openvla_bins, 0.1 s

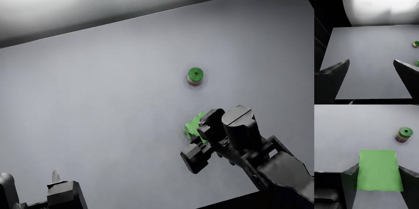R 107 61 705, -44 -25 86, 78 -58 24, 49. L -206 124 450, -18 -43 88, 97 -21 10, 86. Camera 744, 0 -37 -93

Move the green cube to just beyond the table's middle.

127 126 128 128 128 128 21 128 128 128 128 128 128 255
